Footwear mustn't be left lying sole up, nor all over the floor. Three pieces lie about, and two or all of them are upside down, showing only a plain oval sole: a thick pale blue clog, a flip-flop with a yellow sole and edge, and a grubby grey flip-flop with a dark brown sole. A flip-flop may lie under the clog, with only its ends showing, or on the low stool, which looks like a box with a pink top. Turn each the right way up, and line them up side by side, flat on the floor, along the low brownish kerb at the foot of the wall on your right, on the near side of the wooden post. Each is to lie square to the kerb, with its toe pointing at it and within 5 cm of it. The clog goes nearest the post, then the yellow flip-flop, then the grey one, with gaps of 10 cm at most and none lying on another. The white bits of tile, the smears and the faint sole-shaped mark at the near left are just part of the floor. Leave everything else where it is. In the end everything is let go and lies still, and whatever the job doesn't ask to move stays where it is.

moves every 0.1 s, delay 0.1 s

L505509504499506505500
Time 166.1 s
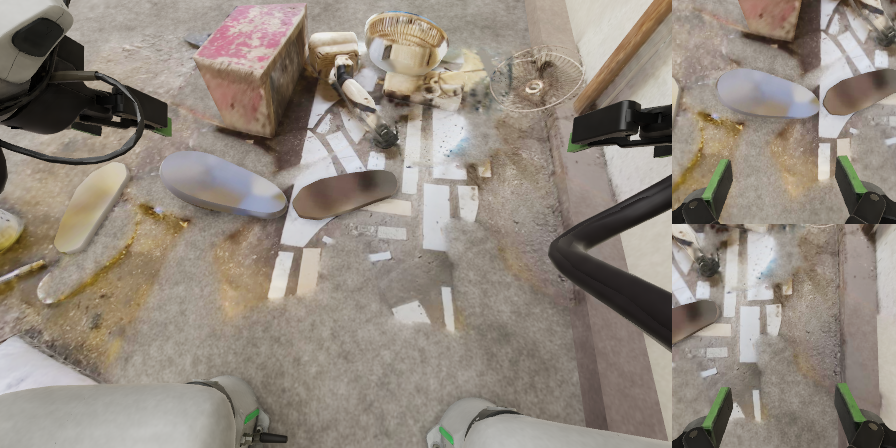C564 R577582315504588547600500490090e550537168 L431581325505588547600498494091e438537176

L510517507497513509500
L515525511496519514500
L516528515495522516500
L517529517495523517500
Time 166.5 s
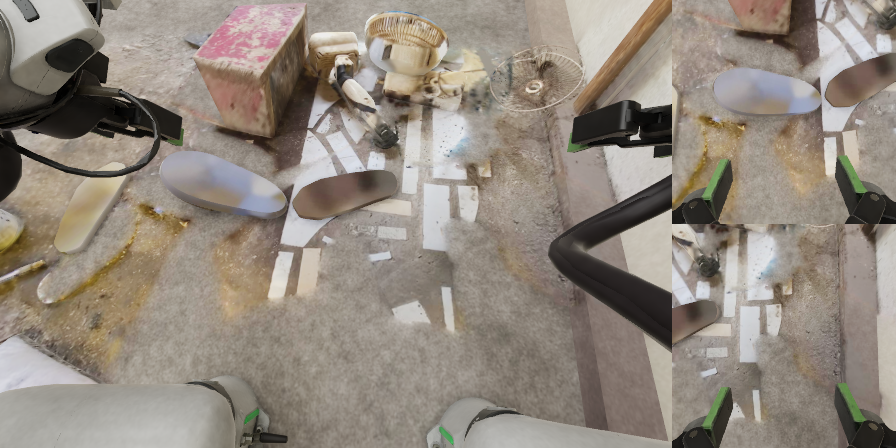C564 R577582315504588547600500490090e550537168 L435587326502590543598507481091e437534179

L516529518494524516500
L515529518494524516500
L514529517494524516500
L514528517494524516500
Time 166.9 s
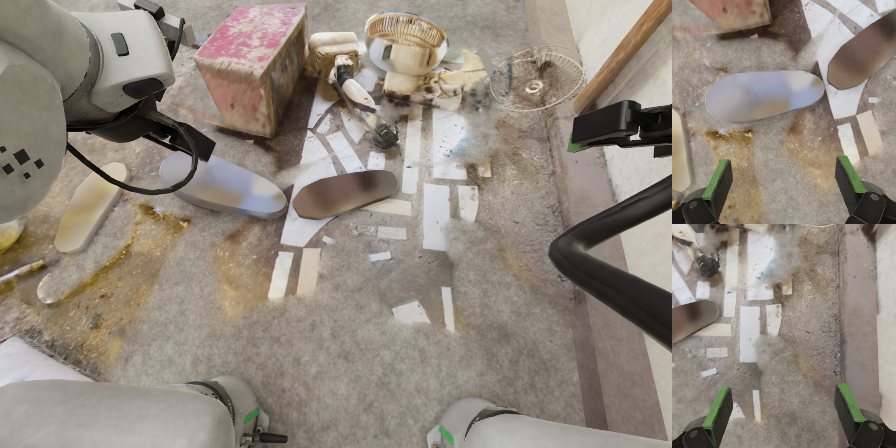C564 R577582315504588547600500490090e550537168 L440596330498593537589519458091e434528187

L514527517493524515500
L514527517493525514500
L513526518493525514500
L513525519493525514500
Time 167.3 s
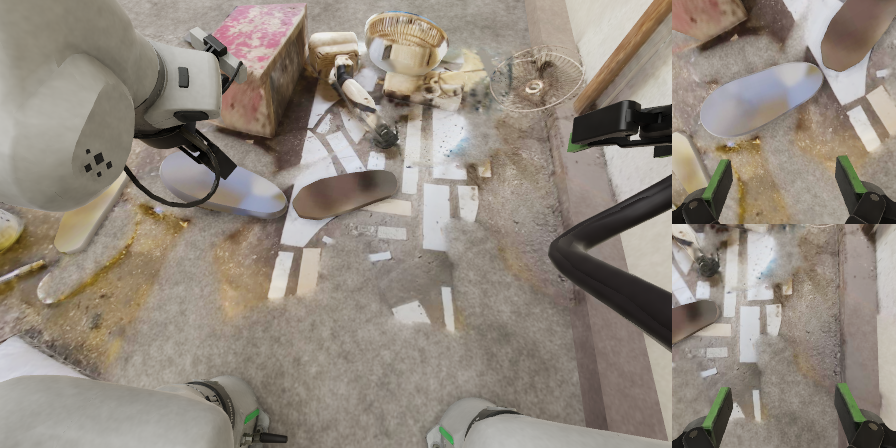C564 R577582315504588547600500490090e550537168 L444607333493595530571526435091e433521198

L513525520492525514500
L514526520492525513500
L514526521491525513500
L513527521491526512500
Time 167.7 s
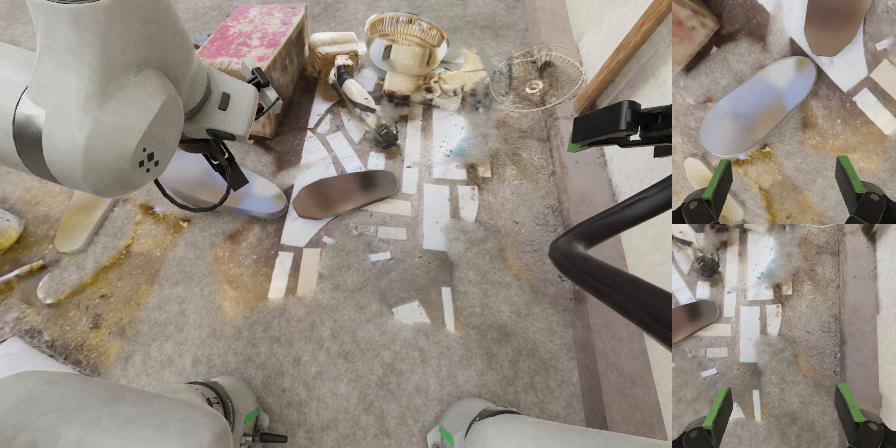C564 R577582315504588547600500490090e550537168 L448615336488596525553528420091e433516208

L512527521491526512500
L512528521490526511500
L511529521490525511500
L511529521490525510500
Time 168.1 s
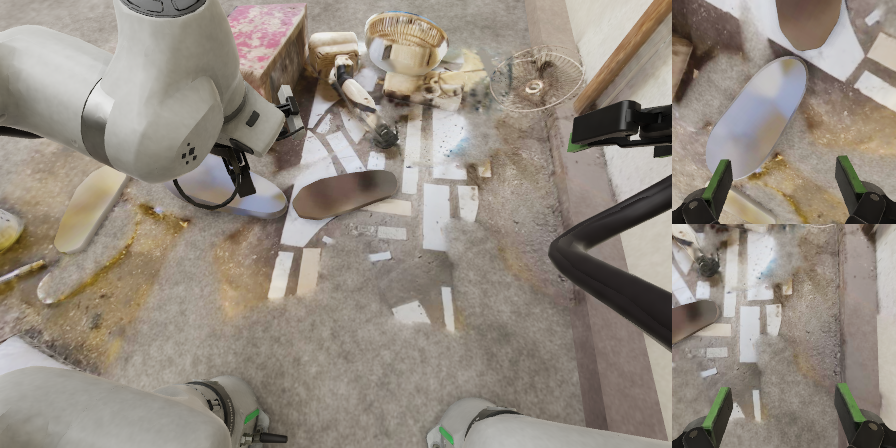C564 R577582315504588547600500490090e550537168 L451624339484597519529523407091e435512222

L511530521490526510500
L510530520490526509500
L509531519489526509500
L507531519489526508500
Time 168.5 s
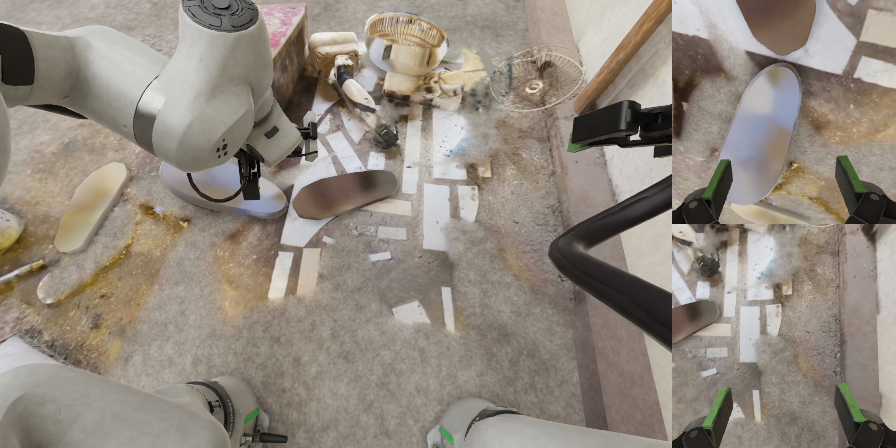C564 R577582315504588547600500490090e550537168 L454634342479597512504513401091e438511236

L506531519489525508500
L504522517492519506500
L502520515495513504500
L500517513497510503500
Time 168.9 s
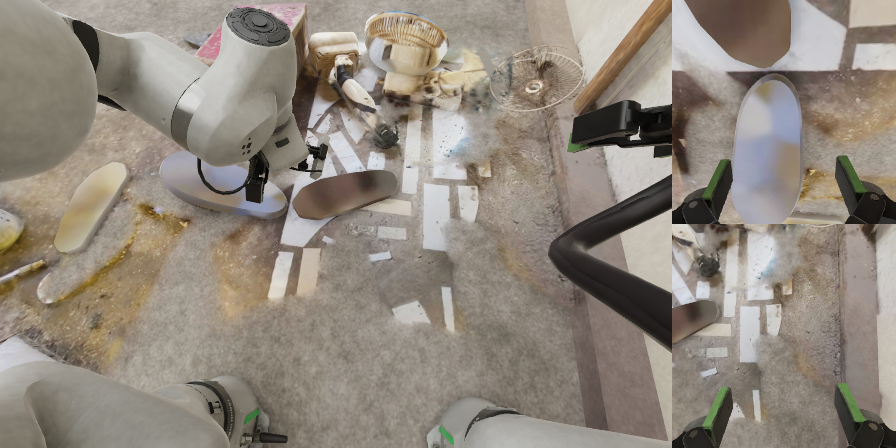C564 R577582315504588547600500490090e550537168 L456643344476597507485503401091e442511247

L499515512498508502500
L498513510499507502500
L497511510499506502500
L497509510500506502500
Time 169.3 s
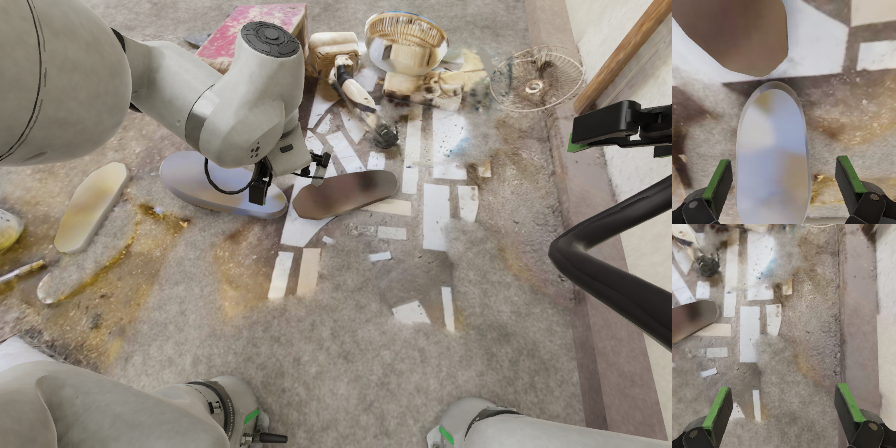C564 R577582315504588547600500490090e550537168 L456648345475597505480500402091e443512252

L497508510500506502500
L497508511500505501500
L496508510499505501500
L496506510499505501500
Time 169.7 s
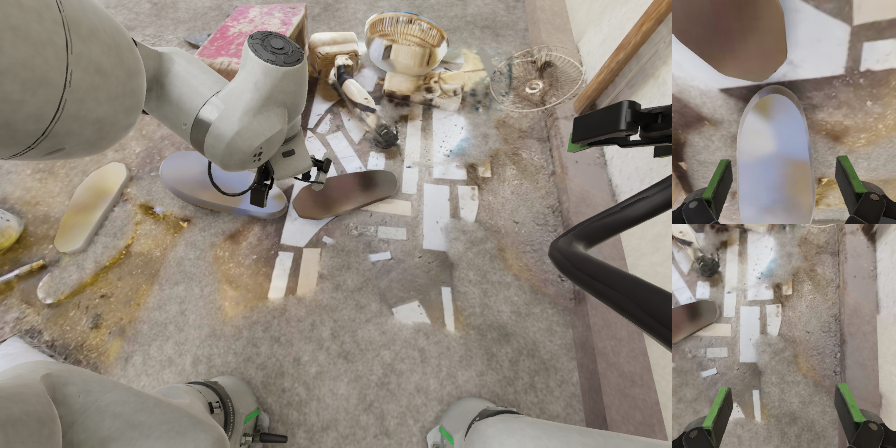C564 R577582315504588547600500490090e550537168 L456650345474596505477499403091e444513255

L496503510500504501500
L496501510501503501500
L496499509501503501500
L496498508
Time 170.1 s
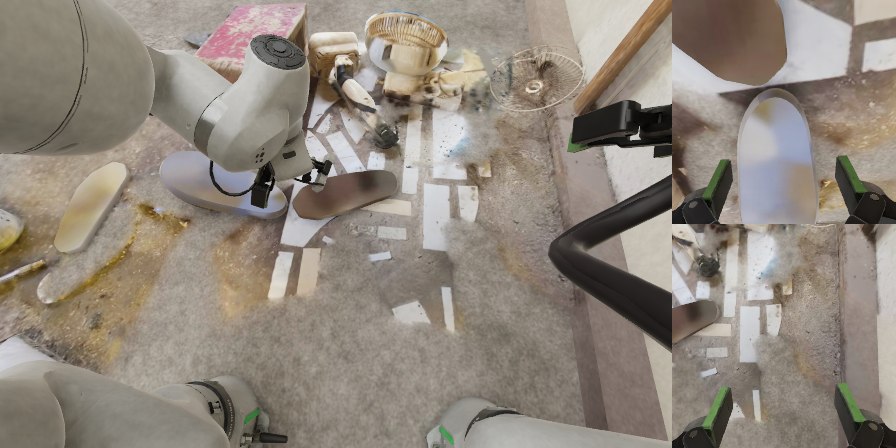C564 R577582315504588547600500490090e550537168 L456652346474596505476498403091e444513257

L496498508
L496498508
L496498508
L496499507
L497500505
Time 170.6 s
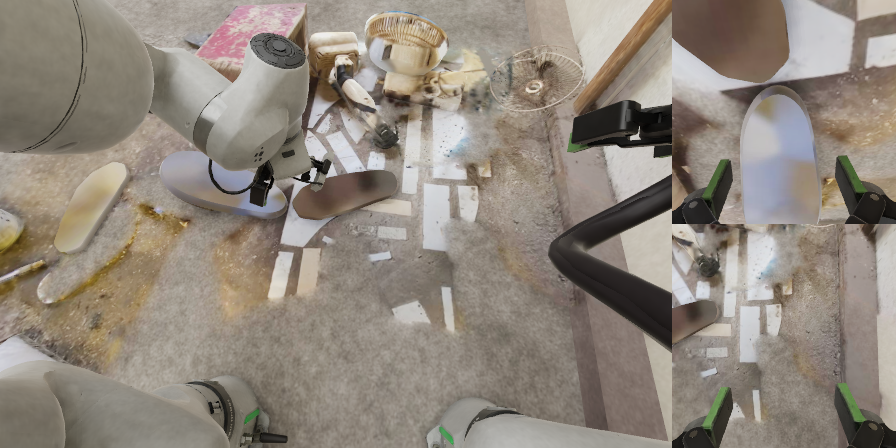C564 R577582315504588547600500490090e550537168 L455651347473596506474499403091e444514257

L499501503
L500501501
hold
hold
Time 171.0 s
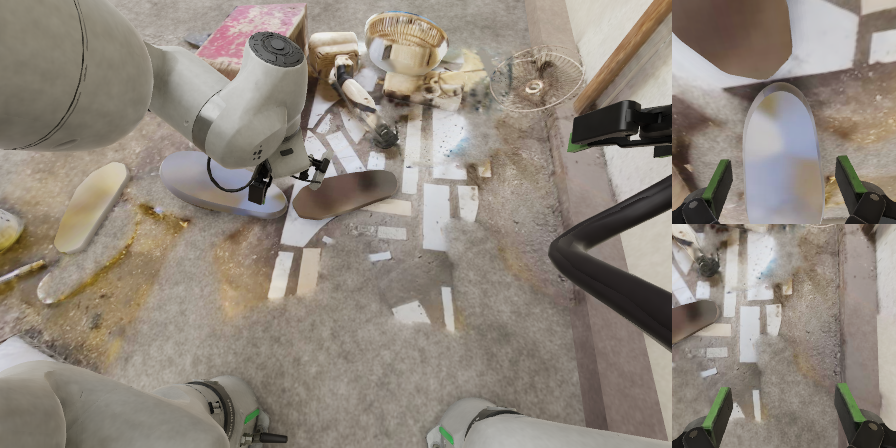C564 R577582315504588547600500490090e550537168 L455651348473596506474499404091e444514258

hold
L497513502
L493526503
L490538504500499500500
L488544503
L491535502501496499500
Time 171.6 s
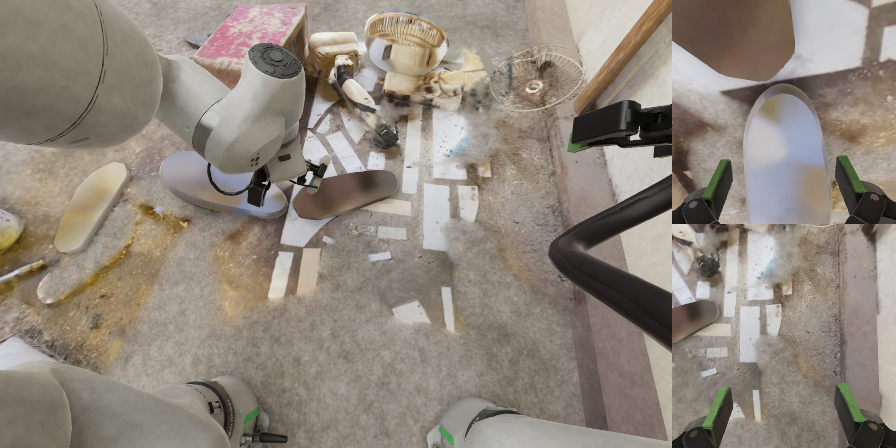C564 R577582315504588547600500490090e550537168 L453659349473596507471499404091e445516263

L493530502501496499500
L494524503501496500500
L494518503502496500500
L494516503502496500500
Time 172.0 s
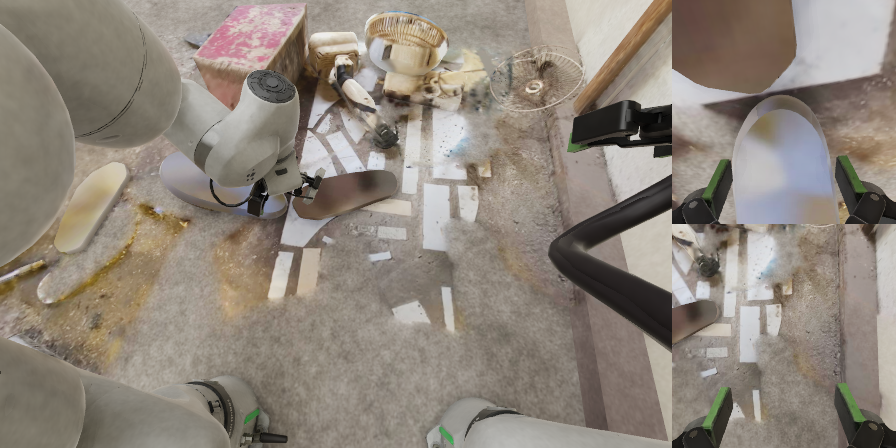C564 R577582315504588547600500490090e550537168 L450668349474596506472499404091e446519270

L494514503502497500500
L495512502501497500500
L495511502501497500500
L495508502501496500500
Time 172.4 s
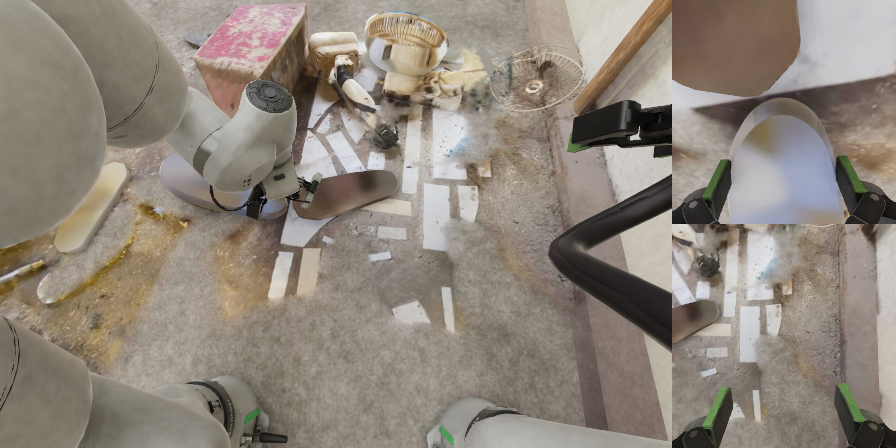C564 R577582315504588547600500490090e550537168 L448671350474596506472499404091e447520274

L493505503501496500500
L492503503501496500500
L493502503502497500500
L495501502502497500500
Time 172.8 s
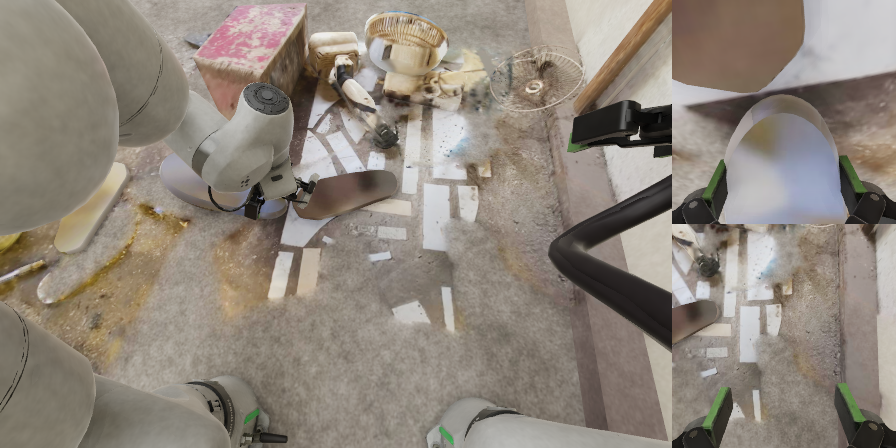C564 R577582315504588547600500490090e550537168 L446673351473596506472499404091e446521276

L498501500
L500500499501497499500
L501500499501497499500
L501500499501497499500
hold
L502500499
L502500499
L502500498
L502500498
L502500498
L502500498
L502500498
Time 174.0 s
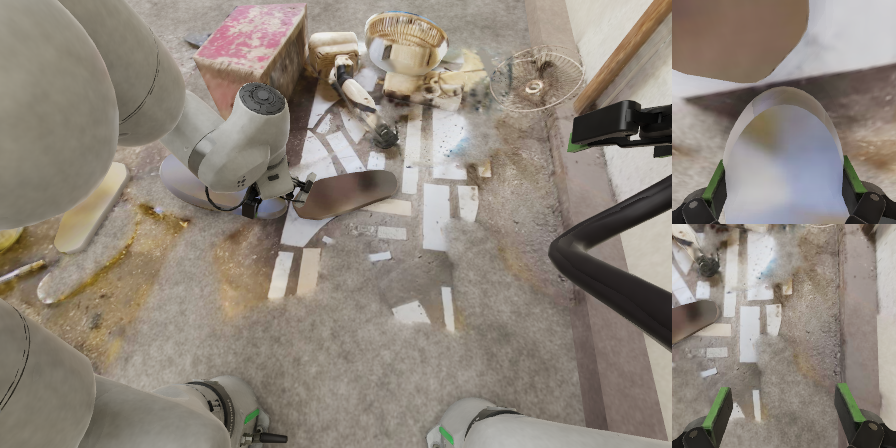C564 R577582315504588547600500490090e550537168 L445673351474596507473499404091e446521276

L502500498
L502500498
L502500498
L501500498
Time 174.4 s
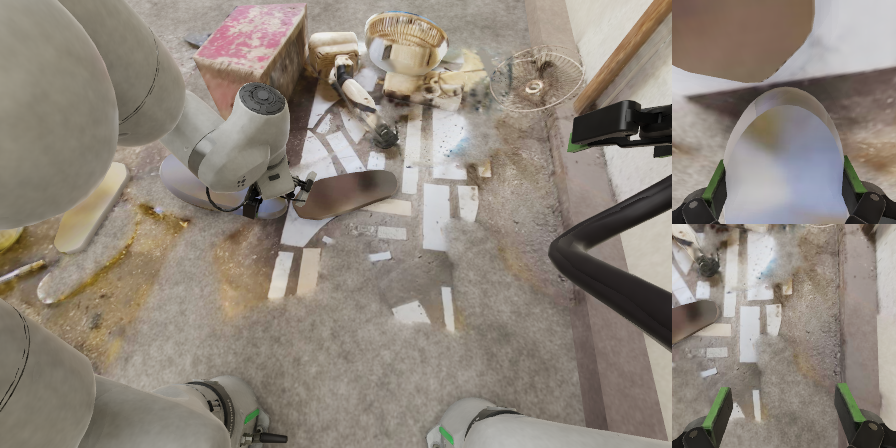C564 R577582315504588547600500490090e550537168 L445673351474596507475500403091e446521276

L501500498
hold
hold
hold
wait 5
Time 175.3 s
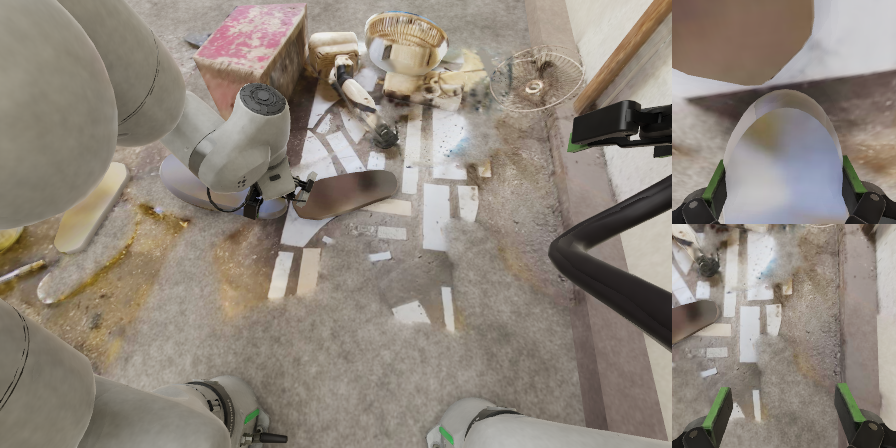C564 R577582315504588547600500490090e550537168 L446673351474596507475500403091e446521276

hold
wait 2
L500499500500500500460
L500499500500500500460
L500499500500500500460
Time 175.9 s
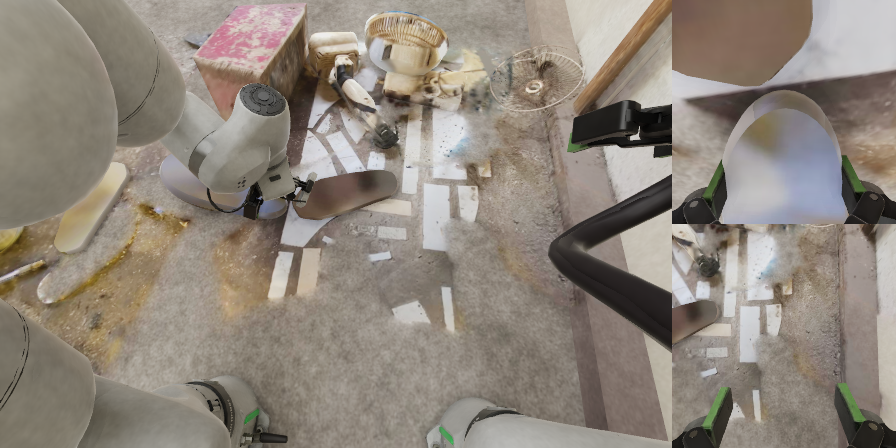C564 R577582315504588547600500490090e550537168 L446673351474596507475500403076e446521276

L500499500500500500460
L500499500500500500460
L500499500500500500460
hold
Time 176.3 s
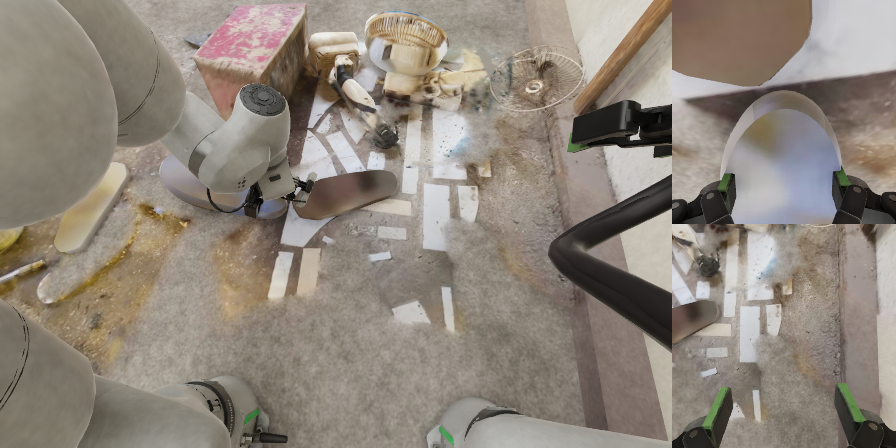C564 R577582315504588547600501490090e550537168 L446673351474596507475500403075e446521275

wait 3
R496500505500503507500 L500484500
R492500510500506513500 L500469500
R492500511500507515500 L500465500
R491499514500507516500 L500455498499500496490
R490497517500508517500 L501449495498501492490
R489496519500508518500 L501447493498501490490
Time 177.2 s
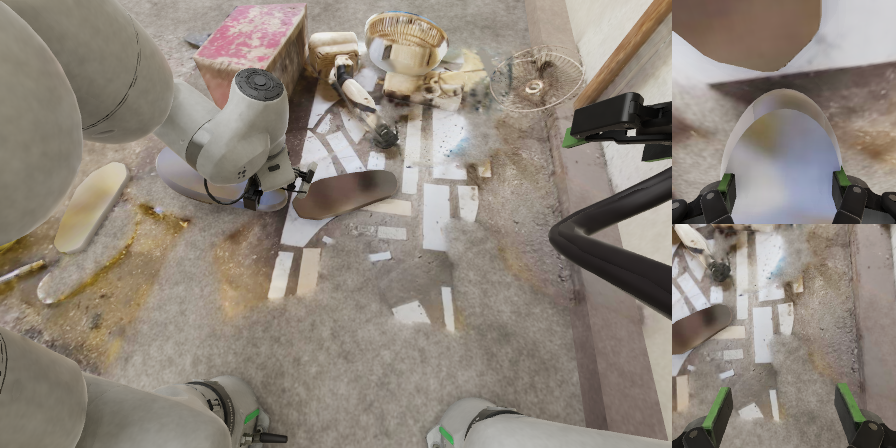C564 R575583317493588547597517483090e552535170 L447662353479597507476502403075e444517267

R487496521499509520500 L503445492498501485490
R486496522498510522500 L508445492497500481490
R489496520498508518500 L508456492498501484490
R489496521497509519500 L513458493498501481490
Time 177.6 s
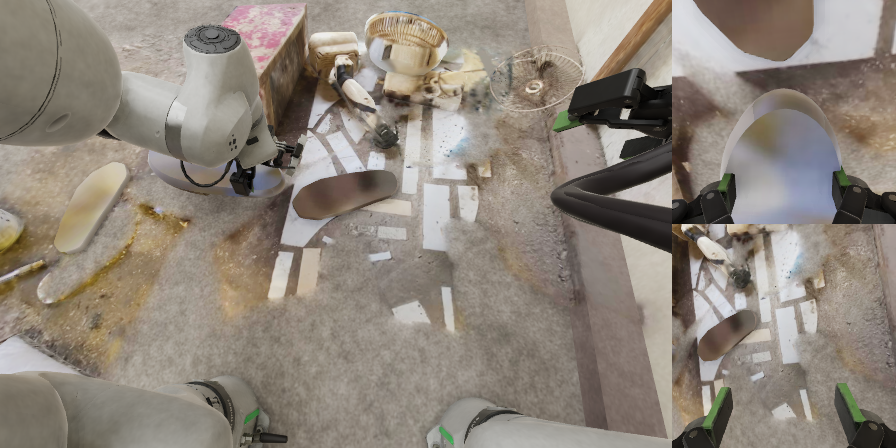C564 R571583320482586547591533476090e555532173 L448649353493600506479505402075e441514257

R487496523496510522500 L519459494497501478490
R485496524495511524500 L525457495497501474490
R485496525494511526500 L526453499497501473490
R485497525492510526500 L529451503497501472490
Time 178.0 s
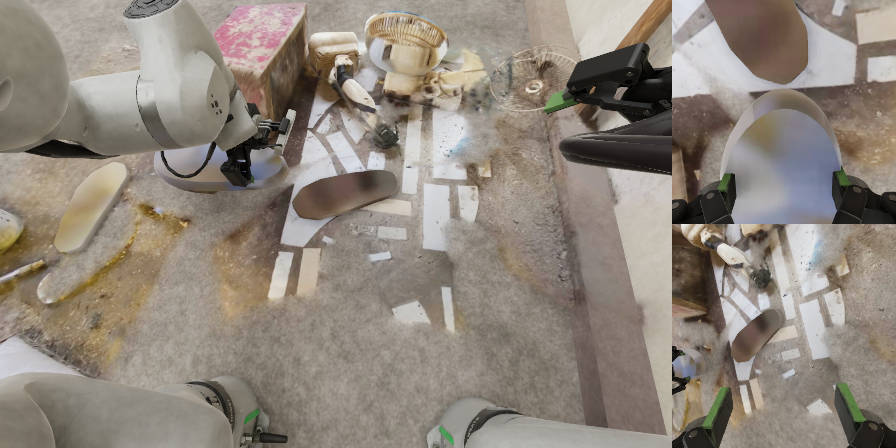C564 R567583325467582546579551466090e560527178 L454639351516599504482507402075e439512249

R485496525491510526500 L533450505497501471490
R484496524490510526500 L537452506497501471490
R484496523489509526500 L540454507498501470490
R483496522488509525500 L542456507498501470490
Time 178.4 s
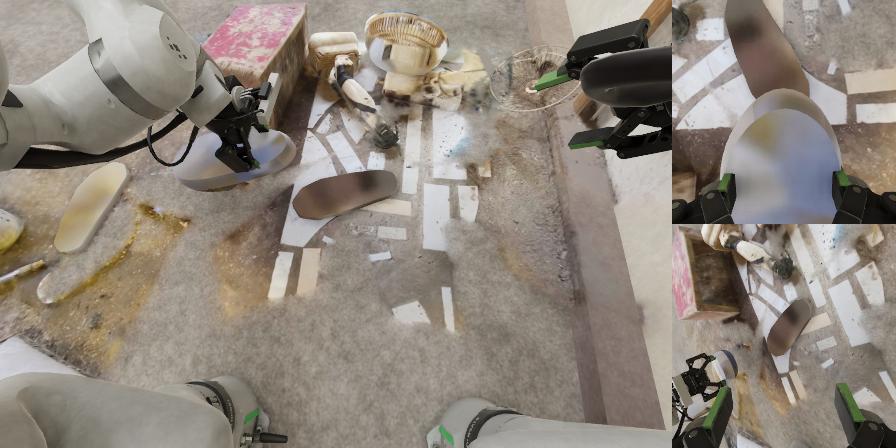C564 R562584330451575544560566455090e565523186 L463627351543590501487508401075e438511246

R483495522487508525500 L543456508498501470490
R483495522486508525500 L543457508497501470490
R483495523485507525500 L544458509497501470490
R484495523485506524500 L544461511497501470490
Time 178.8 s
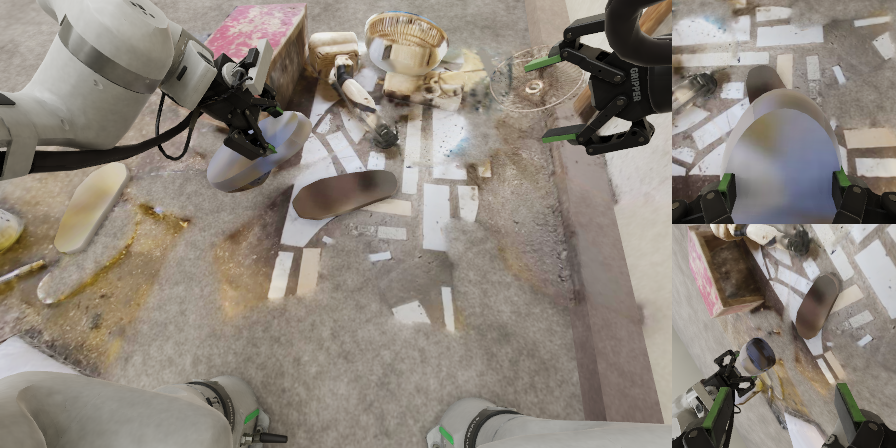C564 R557583334436566540539572442090e569519195 L475616351567575499491507401075e437511246

R484496523484506524500 L545465513497502470490
R484496523483505523500 L545468515497502470490
R483496523483505523500 L545470516497502470490
R483496523482504523500 L545471517497502471490
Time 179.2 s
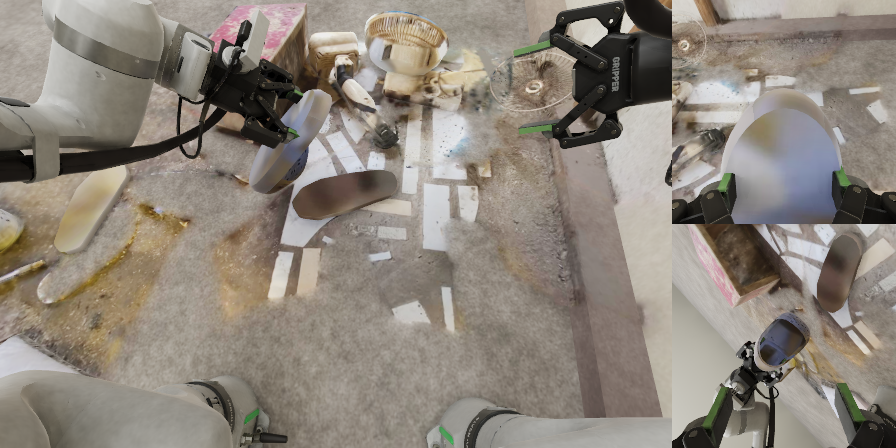C564 R552583339424555534519569430090e571515205 L488606351585552496493505400075e437512249

R483496522482503522500 L545472517497501471490
R484496522481502522500 L545472517497501471490
R484497522481502521500 L546472516497502470490
R484497522480501521500 L546474515497502470490
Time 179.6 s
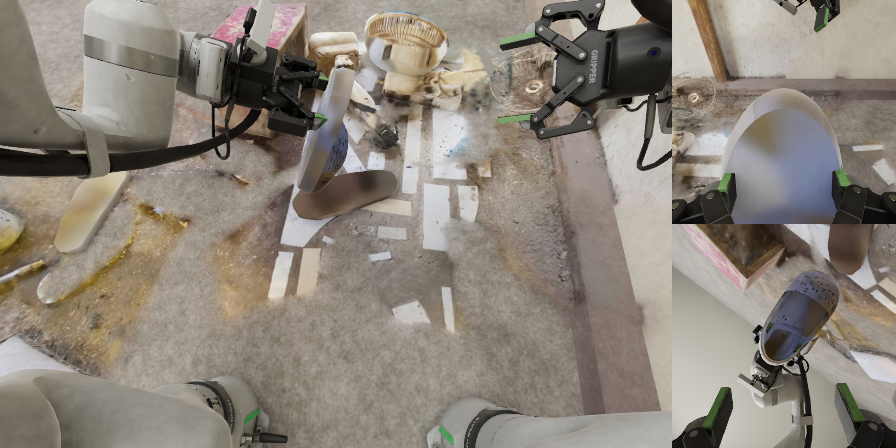C564 R546582343413542527502557418090e571513218 L501598352596526494494501400075e439513257

R483497522480501521500 L547475516497502470490
R483497522480500520500 L534484515499501479490
R483498521479499519500 L521491514501501487490
R482498520479498519500 L509493513502501493490
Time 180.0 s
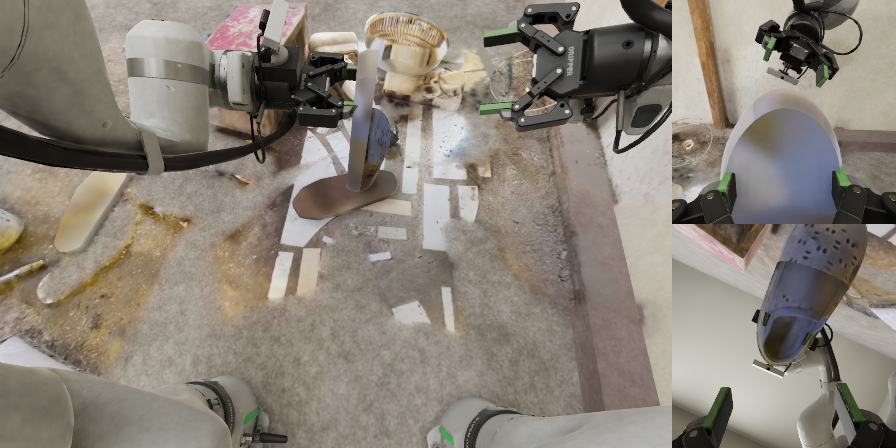C564 R539581347405525519491537407090e568512233 L511594353600504492493497400075e441516264

R482498520479497519500 L504491512503500495490
R482499519479496518500 L503491511503500495490
R482500518478495517500 L503492510503500495490
R482500517482495513500 L503493509502500495490
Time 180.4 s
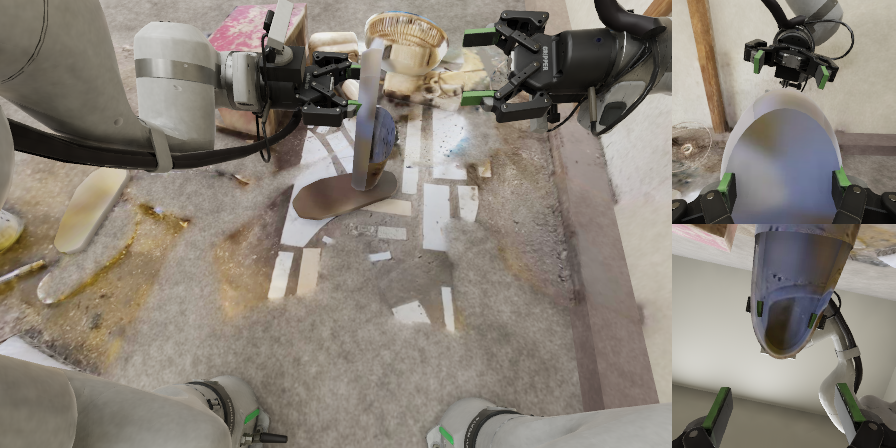C564 R534581350401512512490518402090e565513245 L512593354600504492492498400075e442516266

R483499515487497510500 L502493510502499496490
R485498513491498507500 L502493510502499496490
R486495510493499505500 L502493510502499496490
R488493508495499505500 L502493510502499496490
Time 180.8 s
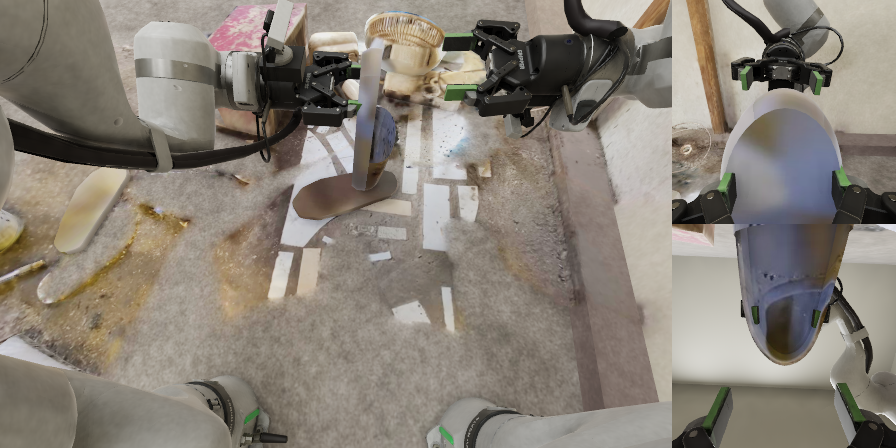C564 R529583352400505508492506400090e562515253 L512593354600504492492498400075e442516266

R490492507495499504500 L502493510502499496490
R490493507496499504500 L502493510502499496490
R490495508496499504500 L502495508502500496490
R491496508496499504500 L502498506502500497490
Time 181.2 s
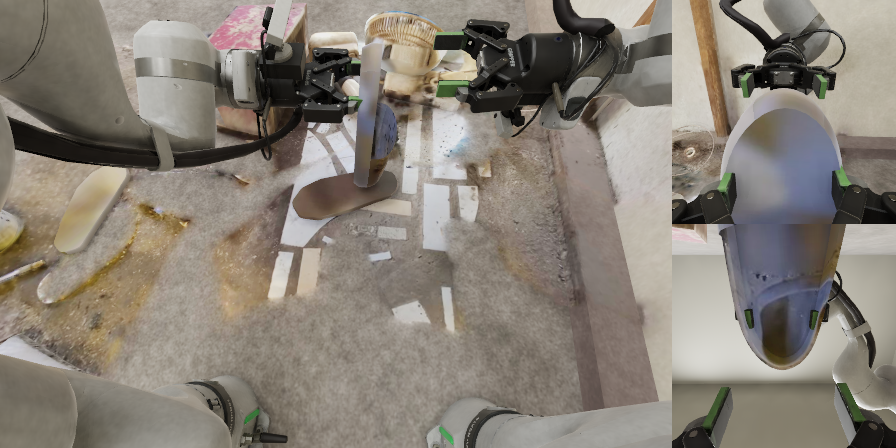C564 R526581353400503507493503400090e561515255 L512591355600501493493499400075e442516266

R494497507497500503500 L501501504
R496497507497500502500 L500502502
R498496506
R499495506
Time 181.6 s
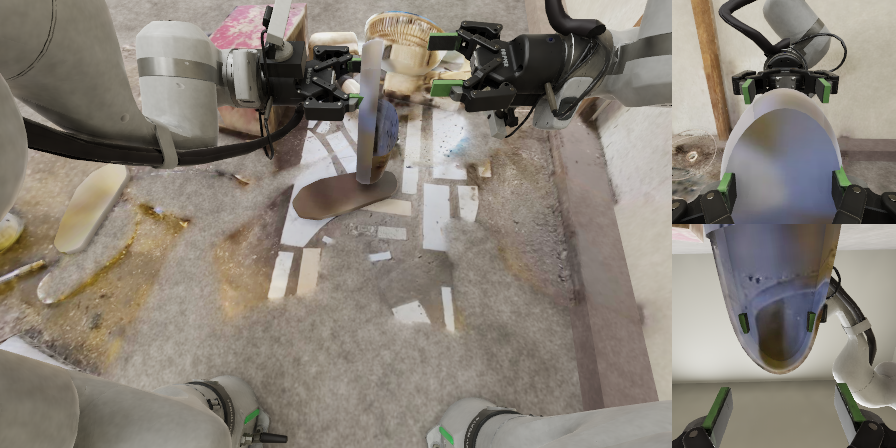C564 R525582353400502506494501400090e561516255 L512591356600501493493500400075e442517267

R499495506
R499495506
R499496506
R499496506
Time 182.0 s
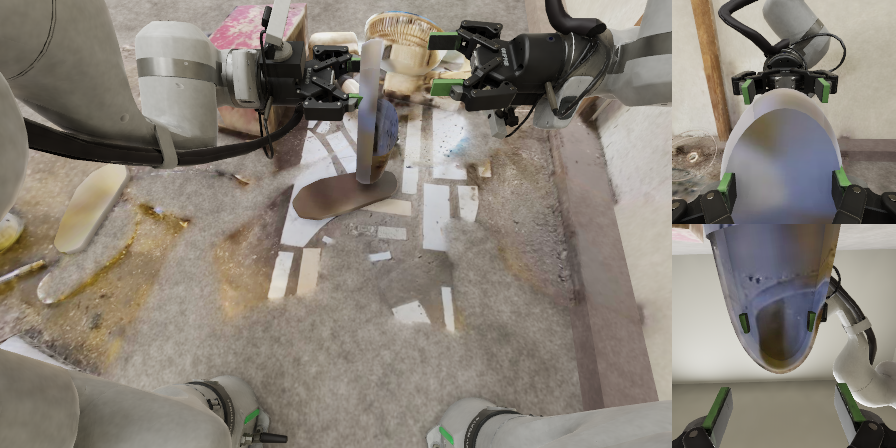C564 R525581353400502506494501400090e561516256 L512591356600500493493500400075e442517267

R499497505
R499497504 L502500501
R499498504
R499498503
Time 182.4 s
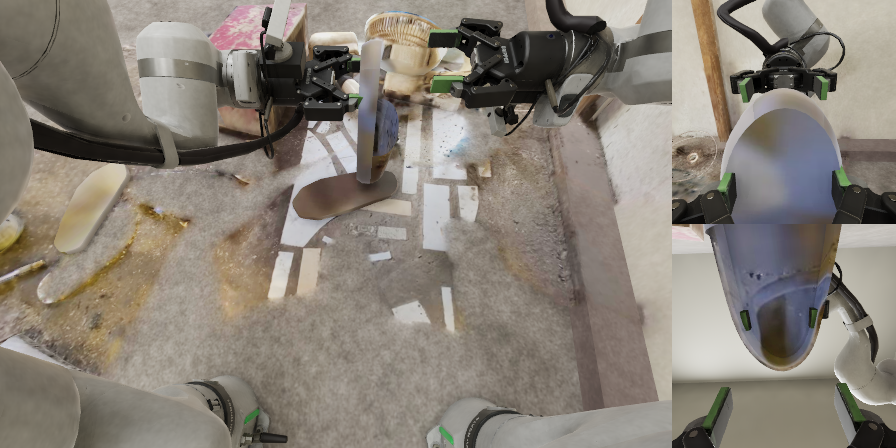C564 R525581354400501506494500400090e560516256 L512591356600500493493500400075e442517268

R499499502
R499499502
R499498502
R499498502
R499498502
R500498502
R500498502
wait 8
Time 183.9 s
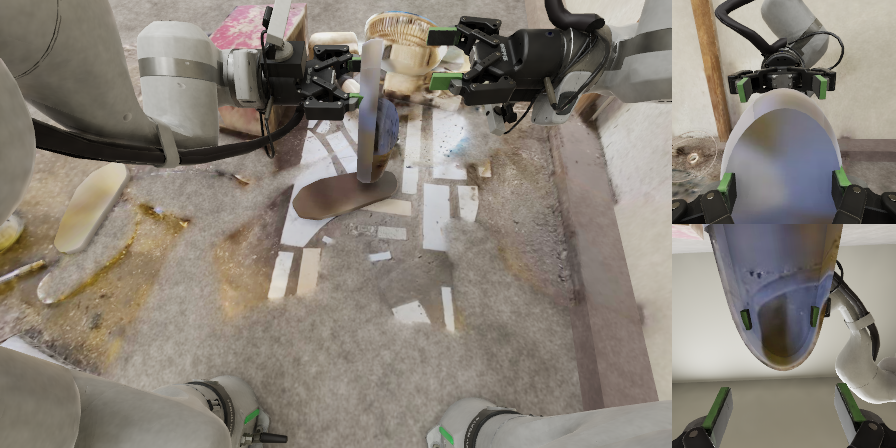C564 R525581355400501506494500400090e560516257 L512591356600500493493500400075e442517268

hold
R488501500
R475501501
R464503502
R460505502
R468504499
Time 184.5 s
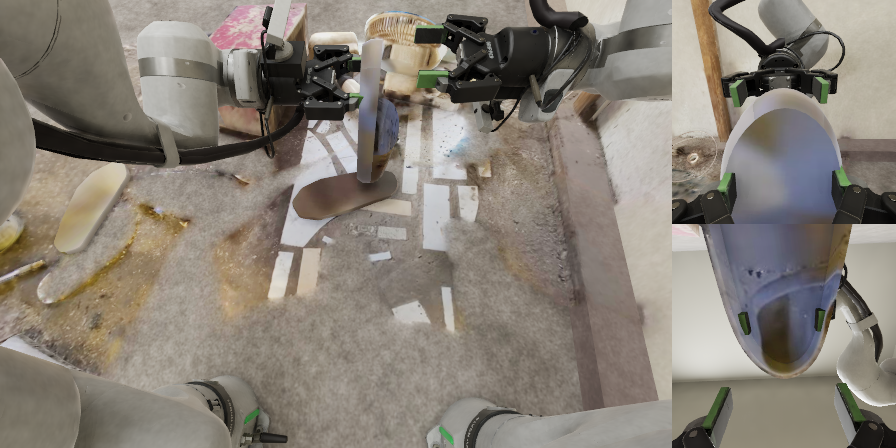C564 R515581356400500505495500400090e559516257 L512591356600500493493501400075e442517268

R474504497
R480503497
R484502496
R485502496
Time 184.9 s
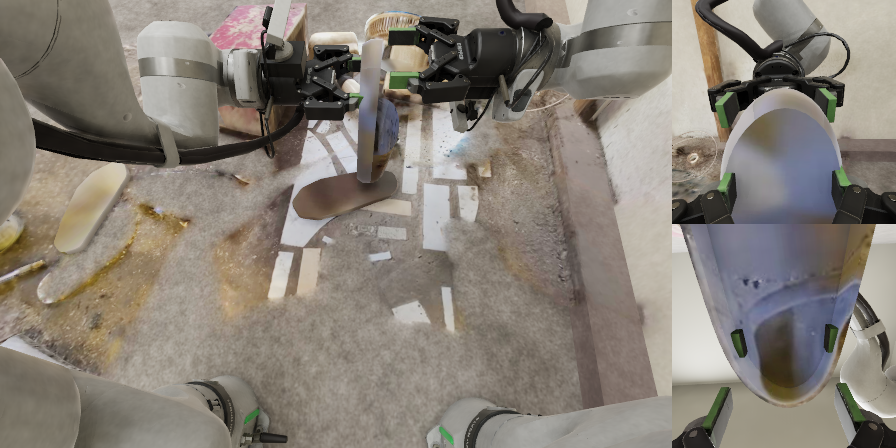C564 R509582357400500504496499400090e557516257 L512591356600500493493501400075e442517268

R486502495
R487501495
R489501495
R491503495
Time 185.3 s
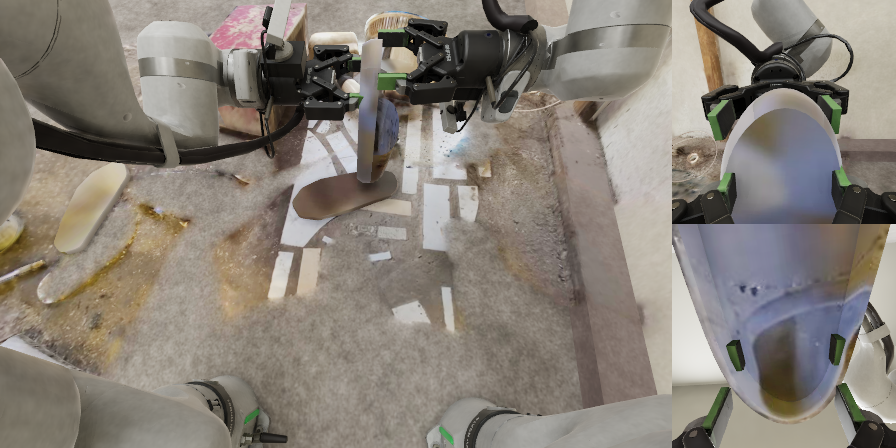C564 R506583357400500504496499400090e556516257 L512591356600500493493501400075e442517268

R492505494
R493507494
R494506495
R496505495
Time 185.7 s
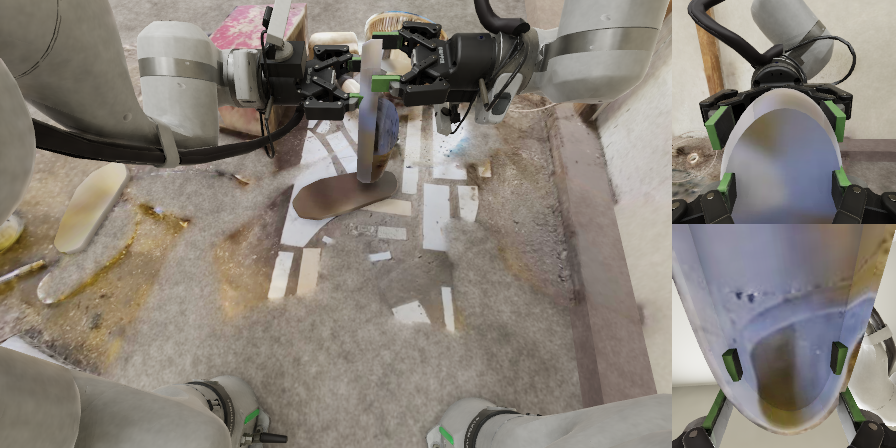C564 R504584357400500505495498400090e556516257 L512591356600500493493500400075e442517268

R497504495
R498503496502502499500
R498503496502502499500
R498503496502502499500
R498503496502502499500
R498503496502502499500
R498502495
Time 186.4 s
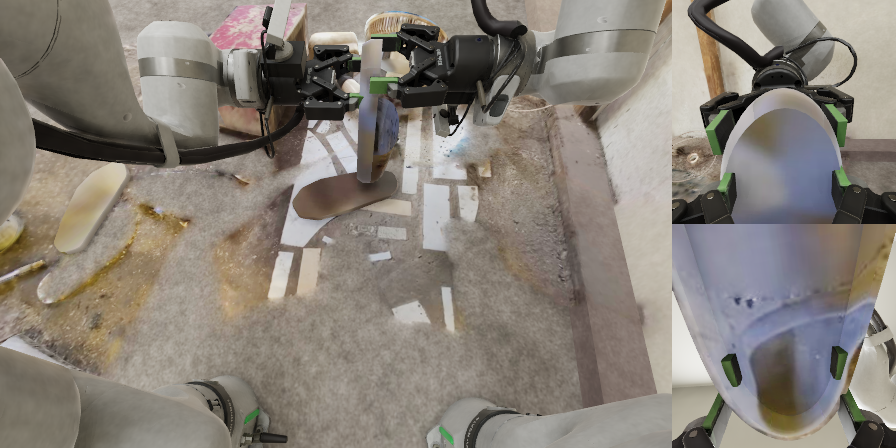C564 R504585357400501505495498400090e556516257 L512591356600500493493500400075e442517268

R499499495
R500497495
R501495496
R501494496
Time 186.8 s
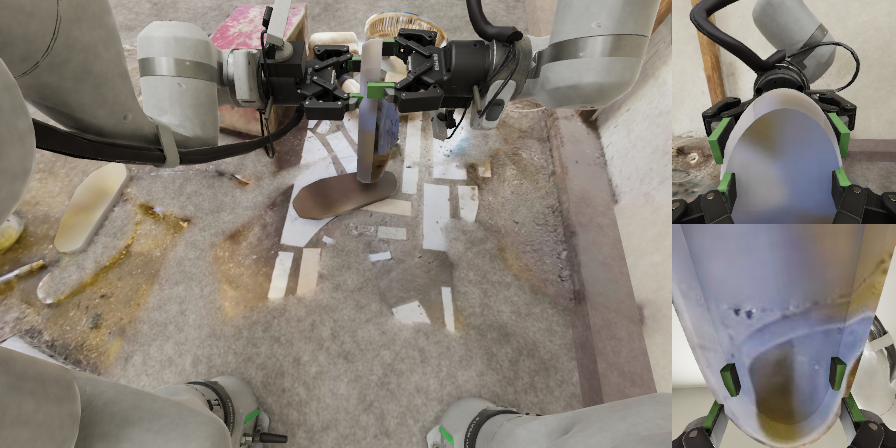C564 R503586357400501506494499400090e556516257 L512591356600500493493500400075e442517268

R501494496
R501494496
R501494496
R501495496
R501495496
R501496497
R501498498
hold
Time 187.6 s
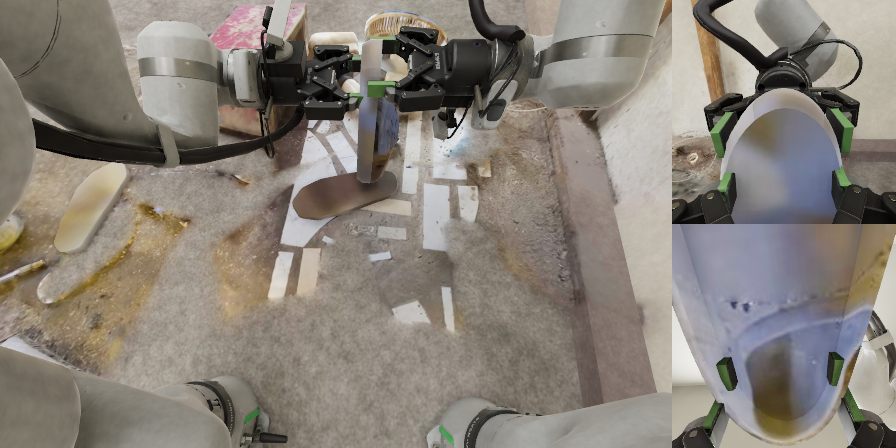C564 R503585356400501506494499400090e556516256 L512591356600500493493500400075e442517268

hold
R501500499501500500460
R501500499501500500460
R501499499500500500460
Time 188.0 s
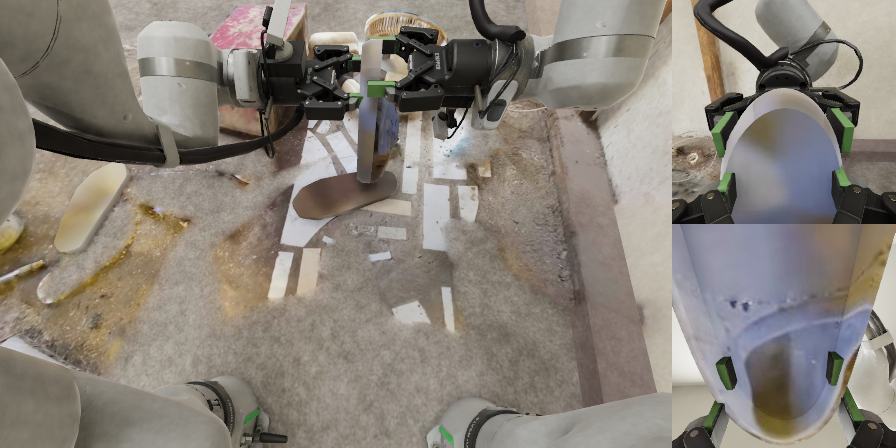C564 R503585356400501506494500400067e556516256 L512591356600500493493500400075e442517268

R501499499500500500460
R501499500500500500465
R501499500500500500465
R501499499500500500465
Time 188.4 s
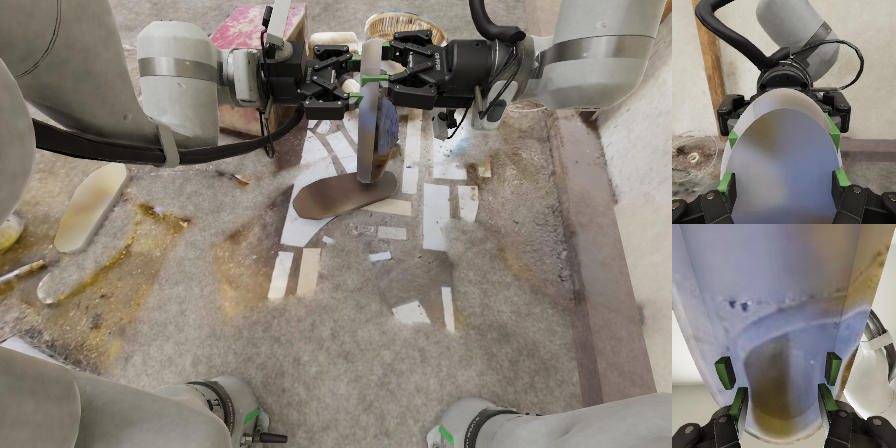C564 R503585356400501506494500400062e556516256 L512591356600500493493500400075e442517268

hold
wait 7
L499501499500501500515
L499501499500500500515
L499501499500500500515
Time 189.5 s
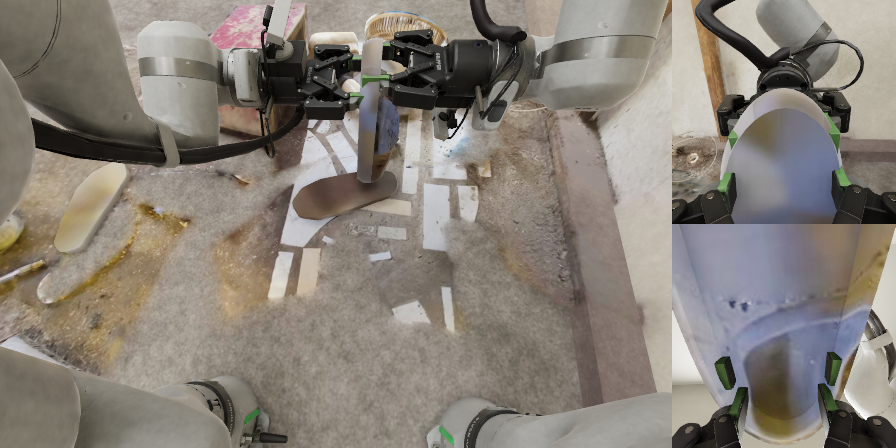C564 R504584356400501506494500400062e556515255 L512591356600500493493500400079e442517268

L499501499500500500511
hold
L499502499
L499502499
L499502499
L499502499
L499502499
hold
R513500499 L484501501
R526500498 L469500503
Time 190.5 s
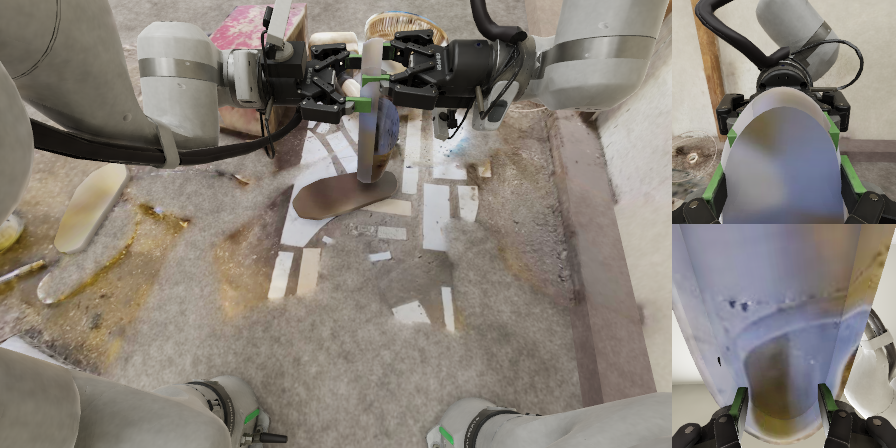C564 R504584356400500507493500400062e557515255 L512591356600500493493500400090e441517268

R532500497 L462500503
R538502498499499496490 L454502500497501504500
R539504499499498491490 L452505498495502507500
R537504501498498489490 L454505497493502509500
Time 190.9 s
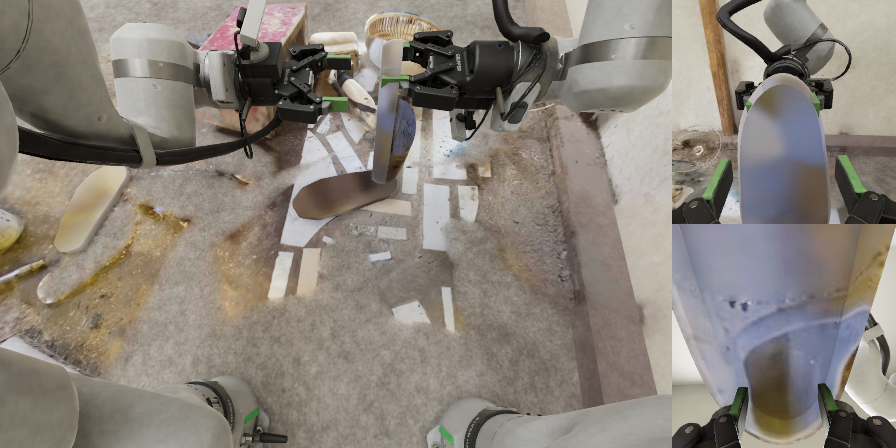C564 R514586355400504508492500400062e558515255 L500593356600502494494498400090e439517267

R534506506498498485490 L455504496491501511500
R531509511496499483490 L455504495489501513500
R528512513496499481490 L456505494489500513500
R526515515495499481490 L455507494489499514500
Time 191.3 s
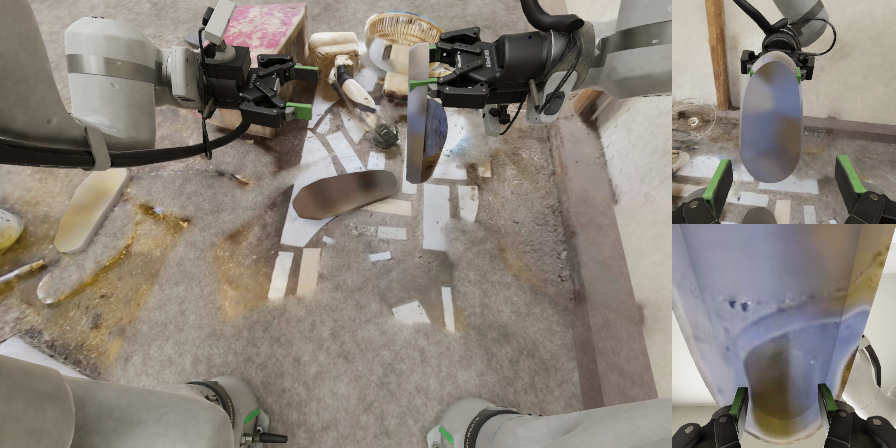C564 R523588357402519508492501400062e560515254 L486595354599512493495487401090e436516265

R525518516495499480490 L454509494488498515500
R524519517495499481490 L455510495489498516500
R523521518495499480490 L455511495489497516500
R522524519494499480490 L454511495489497516500
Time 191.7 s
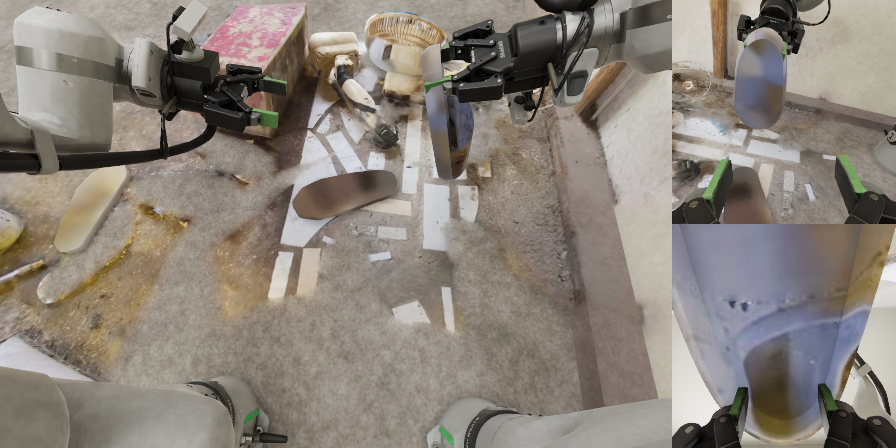C564 R530593361407537508492501400062e560515254 L473598351597524493500475403090e434515261

R521526520494499480490 L455511496489496516500
R519530522494500480490 L453511496489496516500
R517533523494500479490 L452511496489495516500
R516535523493499479490 L454511496489495516500
